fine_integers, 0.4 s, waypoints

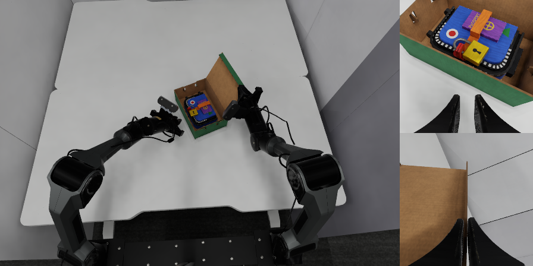R 503 -205 212, 98 16 -11, 17 -39 90, 2. L 450 34 98, 51 -45 -73, -66 -75 -1, 13. Camera -21 -36 939, 44 -2 -90, -5 -100 -1
50253,-20460,21183,15615,11958,15479,243,44990,3443,9782,25326,-9632,9962,1299

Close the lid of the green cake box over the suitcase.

49748,-19192,21218,11811,12962,13670,0,44999,3468,9792,25299,-9695,9998,1176
